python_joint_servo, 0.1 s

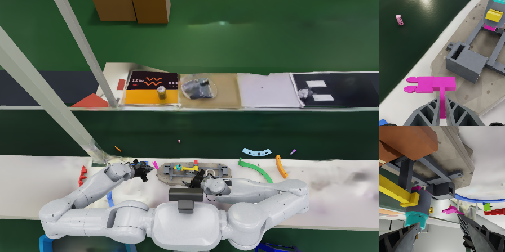R joints -34 -31 -15 -132 -122 -12 21, 283 32 141, 41 73 -55, -87 50 1, 45. L joints 99 -5 -61 -111 -48 7 -22, 344 229 95, 42 -57 -70, -83 -56 -4, 5. Camera -124 -32 1317, 53 4 -85, 3 -100 -2
right.servo_j([-0.591, -0.535, -0.270, -2.297, -2.128, -0.202, 0.374])
right.gripper.move(0.045)
left.servo_j([1.733, -0.088, -1.065, -1.934, -0.830, 0.118, -0.388])
left.gripper.move(0.005)

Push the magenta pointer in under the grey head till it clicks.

left.servo_j([1.742, -0.072, -1.060, -1.957, -0.821, 0.108, -0.397])
left.gripper.move(0.000)
